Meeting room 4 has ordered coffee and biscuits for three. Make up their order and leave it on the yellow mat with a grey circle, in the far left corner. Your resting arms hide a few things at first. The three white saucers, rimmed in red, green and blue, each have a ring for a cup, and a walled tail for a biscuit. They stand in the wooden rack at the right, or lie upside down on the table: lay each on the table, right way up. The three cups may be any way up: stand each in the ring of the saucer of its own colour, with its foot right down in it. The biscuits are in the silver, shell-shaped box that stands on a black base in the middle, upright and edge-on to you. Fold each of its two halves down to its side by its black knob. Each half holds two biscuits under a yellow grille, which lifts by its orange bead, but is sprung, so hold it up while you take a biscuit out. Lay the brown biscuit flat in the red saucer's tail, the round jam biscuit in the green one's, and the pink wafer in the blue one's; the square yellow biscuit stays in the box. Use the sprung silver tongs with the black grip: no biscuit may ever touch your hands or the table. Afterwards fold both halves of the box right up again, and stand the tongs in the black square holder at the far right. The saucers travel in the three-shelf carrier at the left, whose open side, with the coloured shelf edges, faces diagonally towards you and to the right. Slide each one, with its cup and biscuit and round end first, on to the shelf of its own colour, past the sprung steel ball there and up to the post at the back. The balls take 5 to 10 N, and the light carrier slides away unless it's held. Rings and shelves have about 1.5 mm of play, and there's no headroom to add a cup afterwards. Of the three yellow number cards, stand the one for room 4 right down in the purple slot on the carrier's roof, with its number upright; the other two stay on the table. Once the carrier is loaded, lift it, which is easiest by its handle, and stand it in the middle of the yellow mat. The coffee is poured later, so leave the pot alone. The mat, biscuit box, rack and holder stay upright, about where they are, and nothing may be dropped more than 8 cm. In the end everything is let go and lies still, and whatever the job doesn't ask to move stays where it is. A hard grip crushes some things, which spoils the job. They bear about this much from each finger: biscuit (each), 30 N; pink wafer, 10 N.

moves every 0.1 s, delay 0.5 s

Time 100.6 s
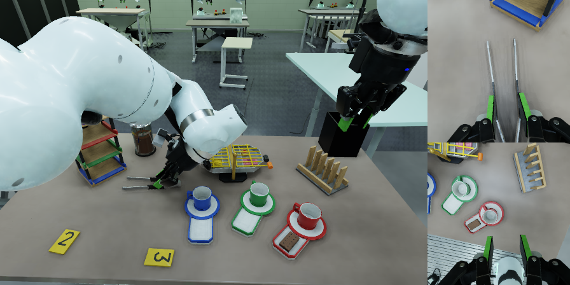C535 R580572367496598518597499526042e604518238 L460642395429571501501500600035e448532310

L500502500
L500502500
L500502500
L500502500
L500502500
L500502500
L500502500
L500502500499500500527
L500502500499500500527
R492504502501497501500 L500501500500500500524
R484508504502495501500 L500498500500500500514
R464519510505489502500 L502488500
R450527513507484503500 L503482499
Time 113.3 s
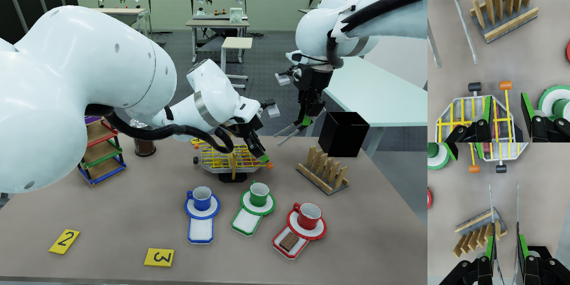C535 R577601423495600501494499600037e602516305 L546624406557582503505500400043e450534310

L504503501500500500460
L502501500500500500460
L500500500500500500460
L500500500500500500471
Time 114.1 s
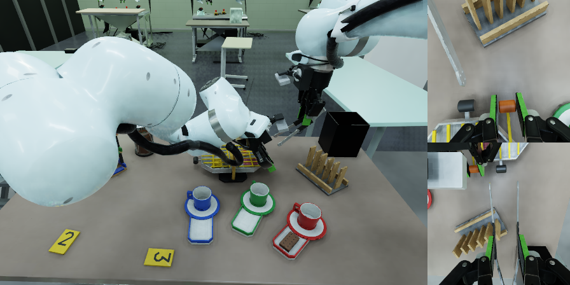C535 R577601423495600501494499600037e602516305 L553635406557582503505500400022e455540313

L493468500500500488490
L488458499501500484490
L477456499501500482490
L471460498501500483490
R491503499 L467470498501500484490
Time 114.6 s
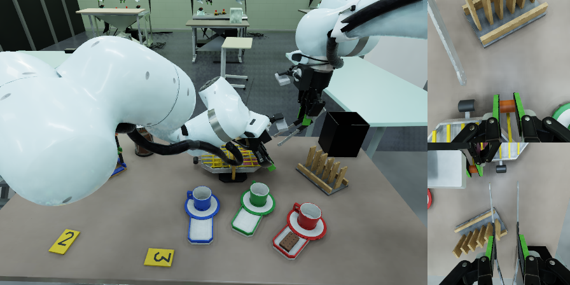C535 R577601423495600501494499600037e602516305 L553633406560580503505500400022e452538313

R482506498 L466477498501500485490
R464512497499501500500 L475487499501499489490
R454517498 L484493499501499493490
R461514499 L494498500
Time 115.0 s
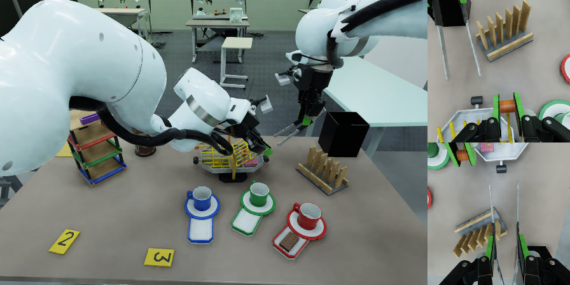C535 R576601423494600501494499600037e601516305 L544614406578562504505500400022e440528311

R477508500 L498500500
R495501501
hold
hold
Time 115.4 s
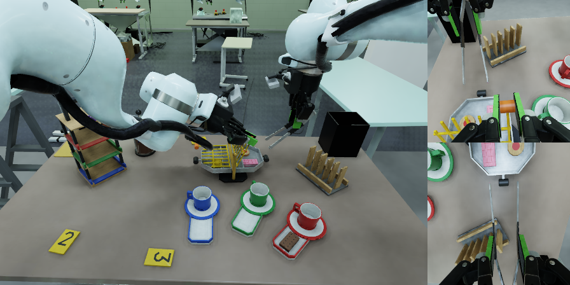C535 R564605422494600500494500600037e599516306 L535608405586551504505500400022e433523309

hold
hold
hold
hold
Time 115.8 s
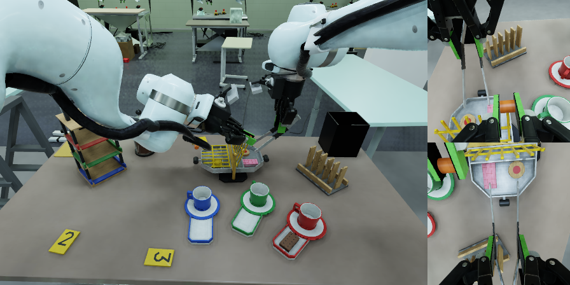C535 R558607422494600500495499600037e597517308 L535608405586550505506500400022e432522309

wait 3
R498502495
R495505491
R491510482499499500500
R488514478
R490517485
R493517495
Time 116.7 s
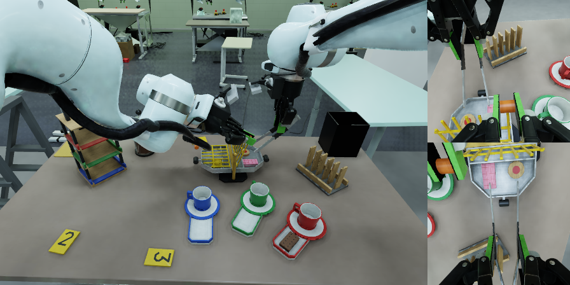C535 R557607422494600500495500600037e597517308 L535608405586550505506500400022e432522309

R497514501
R498510501
R498504499501500500491
R499501499501500500491
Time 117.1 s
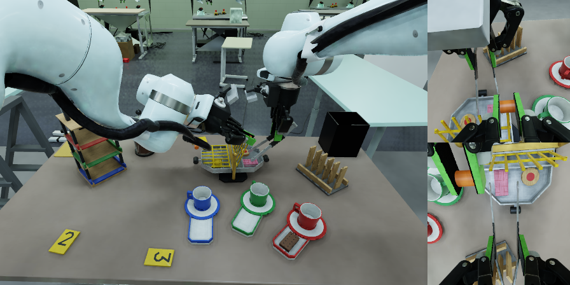C535 R553613414495600499494501600037e597517306 L535608405586550505506500400022e432522309

R500500499500500500493
hold
hold
hold
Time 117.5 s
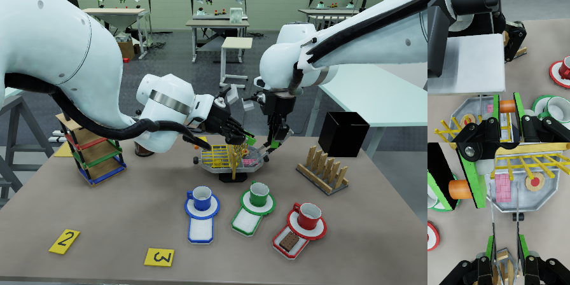C535 R552617415495600499494500600032e596517307 L535608405586550505506500400022e432522309

hold
hold
hold
hold
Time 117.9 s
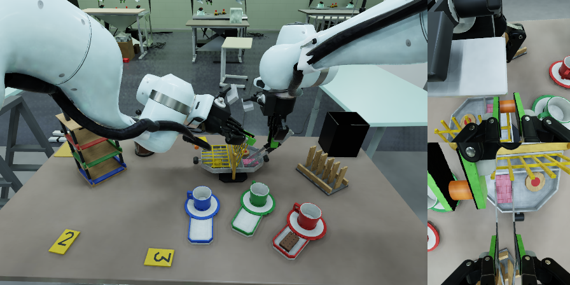C535 R552617415495600499494500600029e596517306 L535608405586550505506500400022e432522309

hold
R501492500
R502484500
R513472500
R523468501
R526468486500506500500
R520471470500511500500
R504481447501518500500
R494489437501523500500
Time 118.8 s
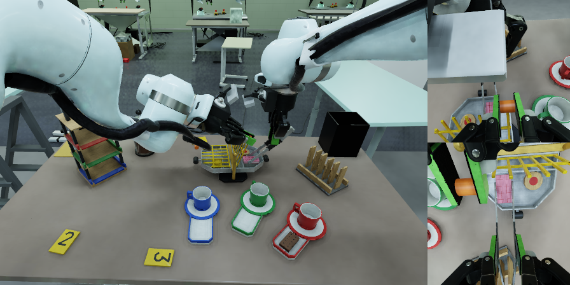C535 R554611415495600499494500600029e598516304 L535608405586550505506500400022e432522309

R483498433501525500500
R481499436501526501500
R476502439501527501500
R472505440501528500500
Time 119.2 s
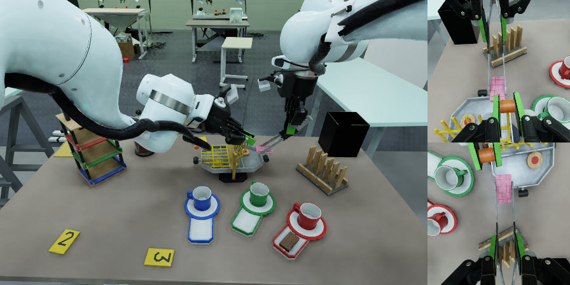C535 R561598400494600500515501599029e603511288 L535608405586550505506500400022e432522309

R464509444501528500500
R460510447501528501500
R455512453501528501500
R452513456501527500500
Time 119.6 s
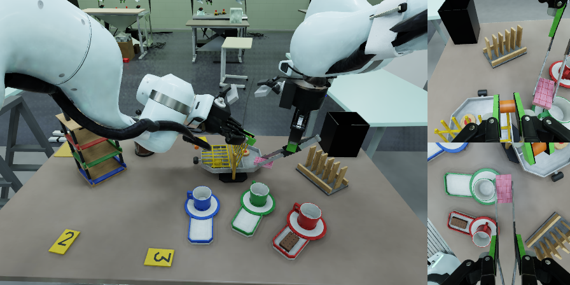C535 R552598373494600503552500585029e608510267 L535608405586550505506500400022e432522309

R447517463501526500500
R445519468501526500500
R442522474500525500500
R442522478500524500500
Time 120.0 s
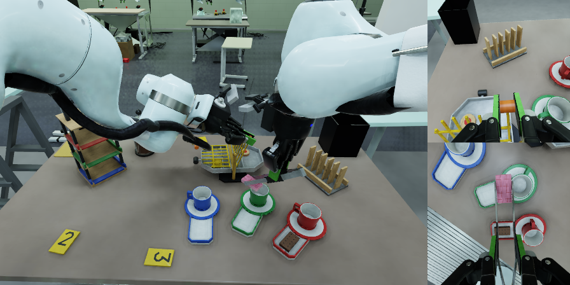C535 R538602353495600506579500561029e608512256 L535608405586550505506500400022e432522309

R451520484501520500500
R458518487501516500500
R474511492501510500500
R482506496500506500500
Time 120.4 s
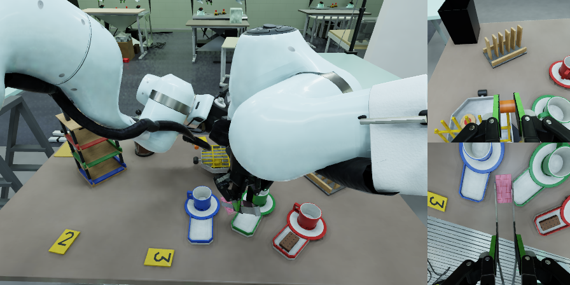C535 R515609338498600508596500526029e603512258 L535608405586550505506500400022e432522309

R493502500500503500500
R497500500
hold
hold
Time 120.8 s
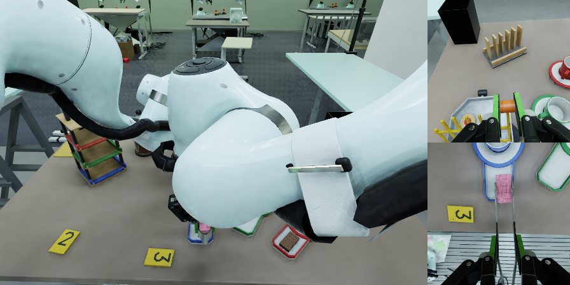C535 R498617332500600508600500503029e595511268 L535608405586550505506500400022e432522309

hold
R500504503
R501509506
R501514508
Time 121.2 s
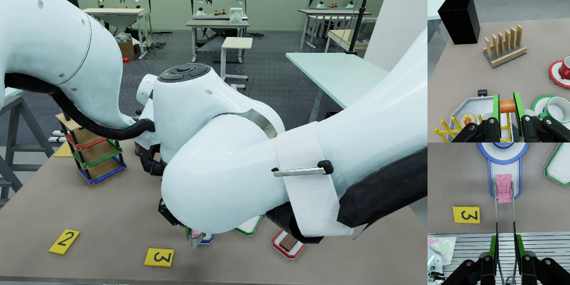C535 R496618332500600508600500501029e593511272 L535608405586550505506500400022e432522309

R501516507
R500513503
R499510501
R498504500500500501508
R499501501500500501508
R500500500500500501507
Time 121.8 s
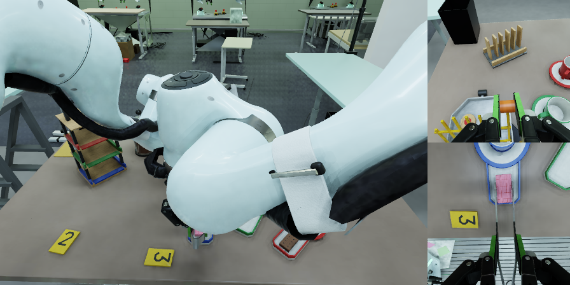C535 R497622334500600508600500500029e593511274 L535608405586550505506500400022e432522309

hold
hold
hold
hold
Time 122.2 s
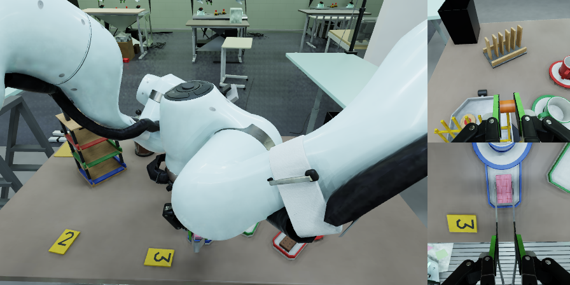C535 R497624334500600508600500500034e592511276 L535608405586550505506500400022e432522309

R499492500
R499484499
R502467496500499499500
R504457492
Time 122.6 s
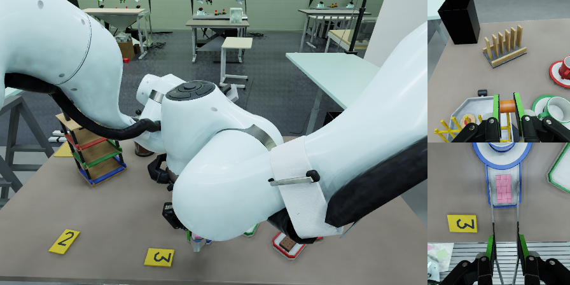C535 R497624334499600508600501500037e593511274 L535608405586550505506500400022e432522309

R521456509500487499500
R537463527499476499500
R549471542498472500500
R547473540499470500500
R547475539500469500500
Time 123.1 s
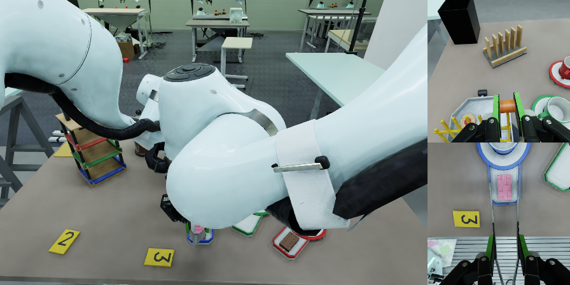C535 R497613333499600509600501501037e595511270 L535608405586550505506500400022e432522309

R549478540499469499500
R550482543499469499500
R550484544499468499500
R550488544500468499500
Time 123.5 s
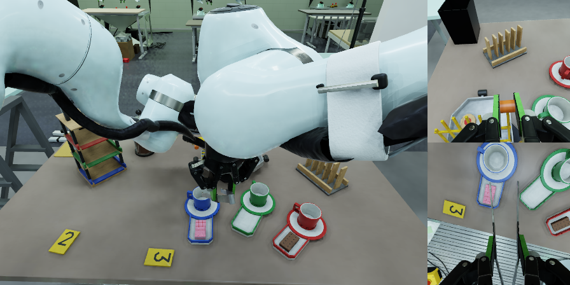C535 R517597350496600508589500546037e602511262 L535608405586550505506500400022e432522309

R550491545499468499500
R550496546499468499500
R551498546499467499500
R547500549500469499500
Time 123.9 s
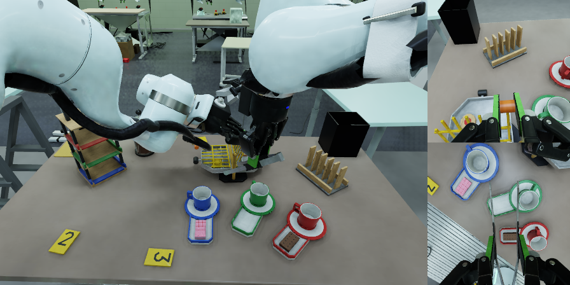C535 R536590365494600505562499578037e605510264 L535608405586550505506500400022e432522309

R542499552500471499500
R515501559500483499500
R491504564499495499500
R476520560499500499500
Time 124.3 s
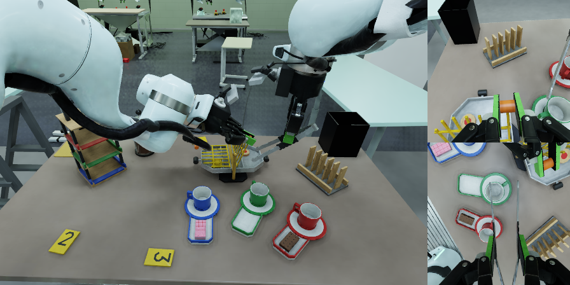C535 R557588384494600502518499598037e607510273 L535608405586550505506500400022e432522309

R480534554499502499500
R487538541
R488534533501502500500
R492521520
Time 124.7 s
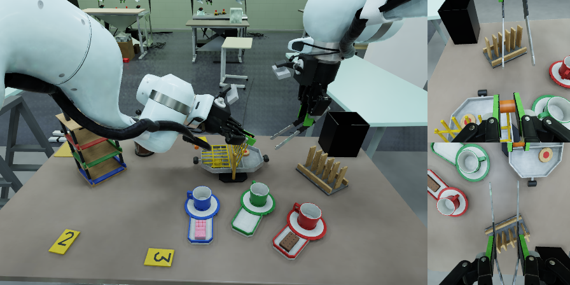C535 R565589408494600501491498600037e603512291 L535608405586550505506500400022e432522309

R495513513
R497504505
R499501502
hold
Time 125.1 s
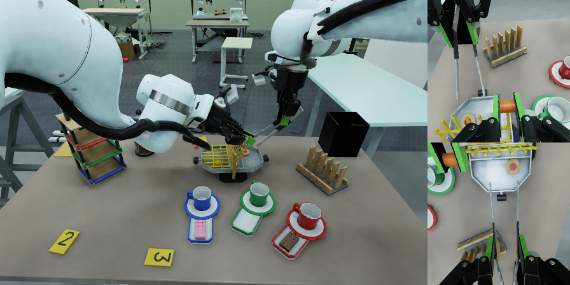C535 R558604426494600501494499600037e597518310 L535608405586550505506500400022e432522309

hold
hold
R492504499
R484508498499500499500
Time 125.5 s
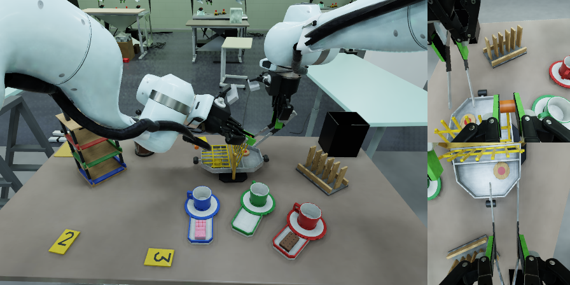C535 R557608429494600501494498600037e595521315 L535608405586550505506500400022e432522309

R479516498
R482521499
R491519500
R497514500
R500505501500500500493
R501501501500500500493
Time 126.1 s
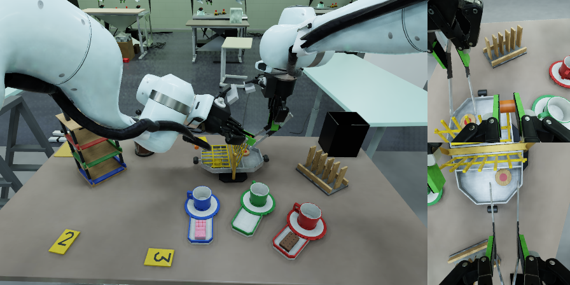C535 R551612428495600500494500600037e594522316 L535608405586550505506500400022e432522309

R500500501500500500495
hold
hold
hold
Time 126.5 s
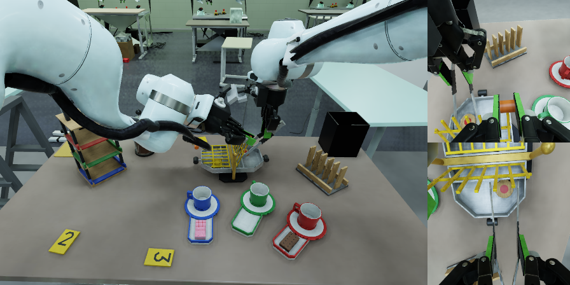C535 R549617428495600500494499600033e592523317 L535608405586550505506500400022e432522309

R501493500
R502486500
R511476500
R518471499
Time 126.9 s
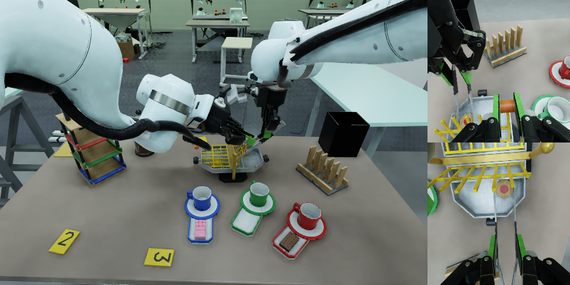C535 R549617428495600500494499600031e593523317 L535608405586550505506500400022e432522309

R528470502
R532471505
R531477511
R527480516
R516488513 L506504501499500503490
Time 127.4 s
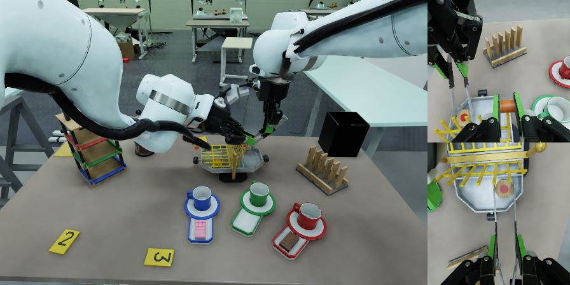C535 R554607429495600500494499600031e595522316 L535608405586550505506500400022e432522309

R510493509 L513507501499500506490
R503498503 L527518502499500512490
R501499501 L536527503499500516490
L534538502499500518490
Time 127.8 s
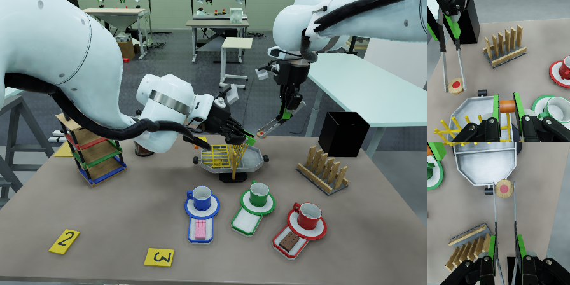C535 R566597434495600501494499600031e597521316 L535608405586550505506500400022e433523309

L527542502498500518490
L515540501498500517490
L509536503499500516490
L505523503499499510490
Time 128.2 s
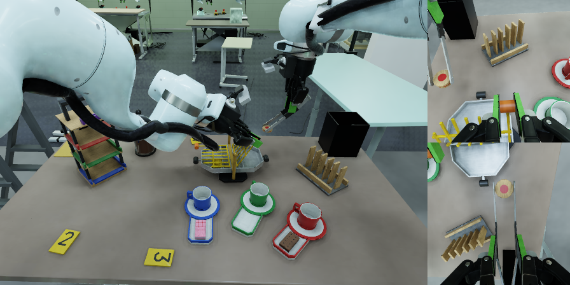C535 R568596435495600500494499600031e598522317 L546616406577564505506500400022e440528311

L503513503500499506490
L502500503
hold
hold
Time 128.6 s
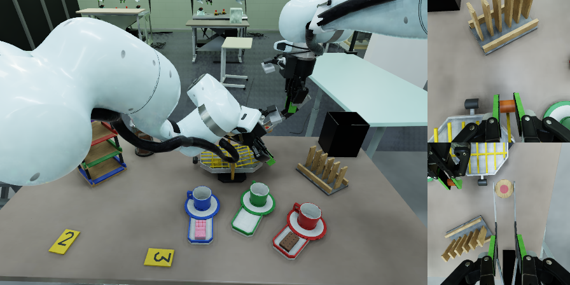C535 R568596435495600500494500600031e598522317 L552632406561579503505500400022e450536314

hold
hold
hold
hold
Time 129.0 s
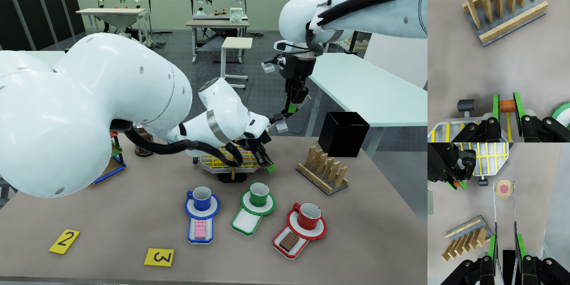C535 R568596435495600500494500600031e598522317 L553635406557582503506500400022e453539315

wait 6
L501500502500500501519
L501500502500500501519
L501500502500500501519
L503496500500500499512
L497489499
L492484498
R497495493500505500500 L482473497
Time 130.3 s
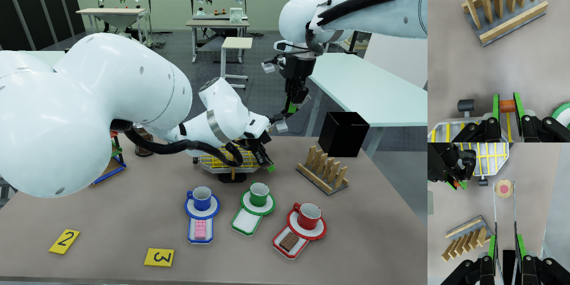C535 R568596435495600500494500600031e598522317 L552636407557582503506500400035e453539315

R493490486500509500500 L475467496
R483478468500519500500 L464460490499495502500
R477471456500527500500 L457459485498490504500
R473471448500531500500 L452460480499486506500
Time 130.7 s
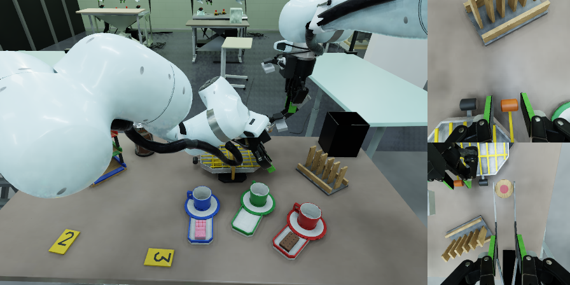C535 R568596435495600500494500600031e598522316 L551633407557582504506500400042e451537314

R474476447500532500500 L451461480499485506500
R474488449501533500500 L448464480499484506500
R474494449501533500500 L447464479498484506500
R474502449501532500500 L446467479498484507500
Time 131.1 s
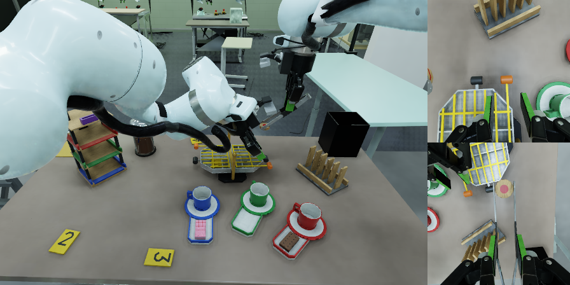C535 R560586422494600501527500596031e599517306 L535616404554584508516499401042e438525305

R474506449501532500500 L445468478498484507500
R473512450502533499500 L444471478497483506500
R473515449502533499500 L443472479497482505500
R474521450502532500500 L443474479497483506500
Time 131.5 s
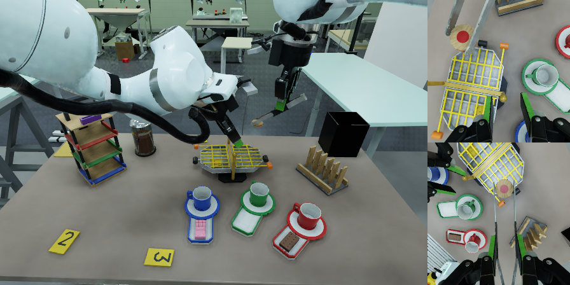C535 R550581403495600504565501576031e601512291 L517602398546587517536499407042e421515294

R474524450501532500500 L443475478497483506500
R474533451501532500500 L442476478496482505500
R474538452501531500500 L441477478495482505500
R476544455502530500500 L441481477495482505500
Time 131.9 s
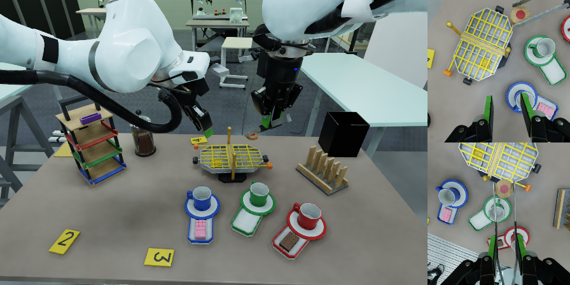C535 R537585379498600506595500531031e604510276 L490588389532592523561498421042e398511281

R477546457502528500500 L441483477495482505500
R480541465502523500500 L440487477495482504500
R484535472501519500500 L440489478494482503500
R490523484500513500500 L450493481495484503500
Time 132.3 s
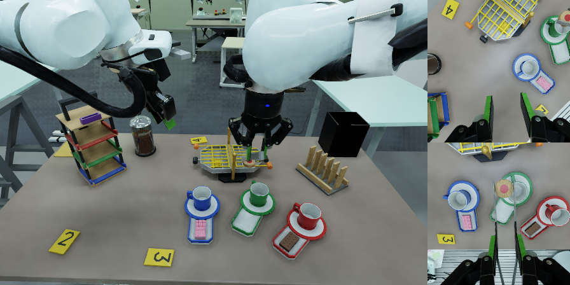C535 R527597360501600507599500490031e605510269 L469579381521595523578498437042e385512269

R493515490500508500500 L459495484496487503500
R498506497501503500500 L475497490498492502500
R500502499 L484498493499495501500
L494499496
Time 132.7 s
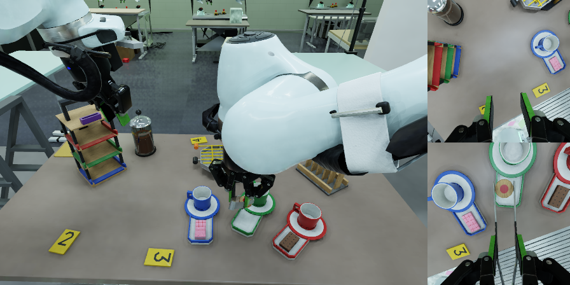C535 R518615344504600507589500454031e603510266 L441573371509598519593498463042e378517255

L498500498
hold
hold
hold
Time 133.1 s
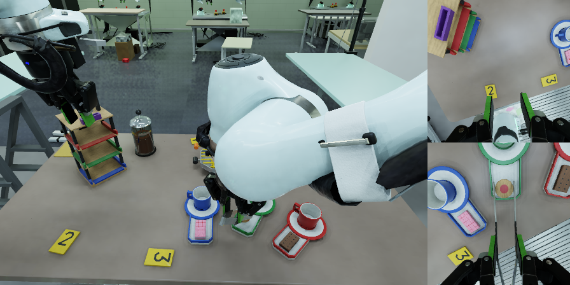C535 R517617342504600507586500450031e601510267 L431572368505599516596499474042e376519249

hold
hold
hold
hold
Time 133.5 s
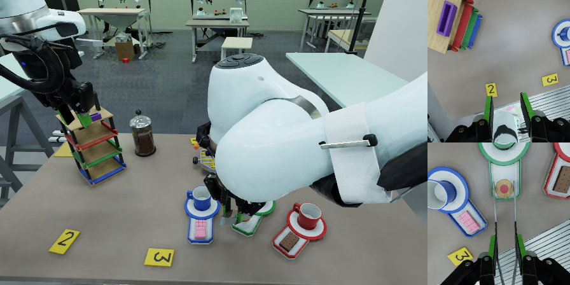C535 R517617342504600507586500450031e601510267 L431572367505599516597499474042e376519249

R502504502
R505509504
R505514505499500501500
R504516505
R501512503
R500509500
R499504499500500500506
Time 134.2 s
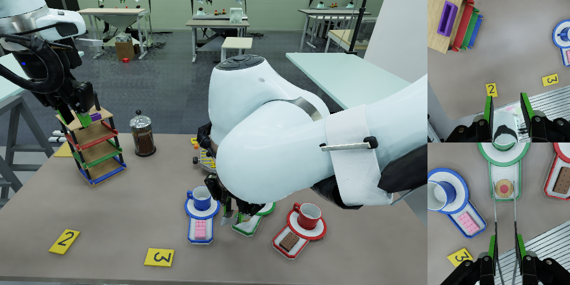C535 R518619343504600508586500450031e601510267 L431572367505599516597500474042e376519248

R499502500500500500506
hold
hold
hold
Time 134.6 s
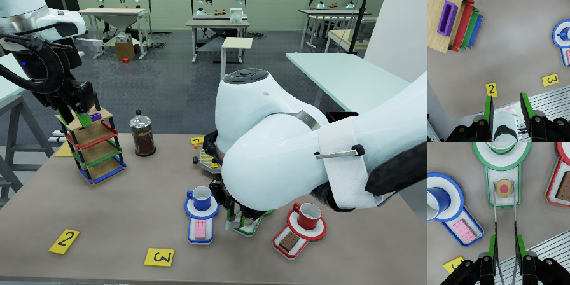C535 R519624344503600507586501450032e600510269 L431572367505599516597500474042e376519248

hold
hold
hold
hold
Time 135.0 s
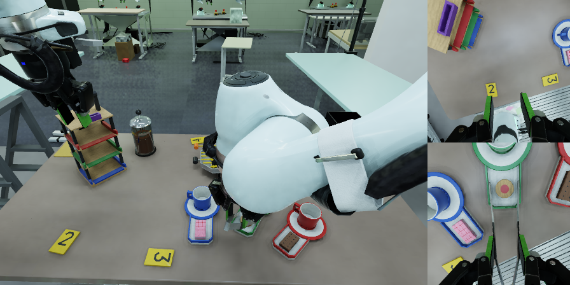C535 R519624344503600507586501450038e600510269 L431572367505599516597500474042e376519248

hold
R500492499 L504504504499496500500
R500485499 L509509508499492500500
R499469496 L521520519497482500500
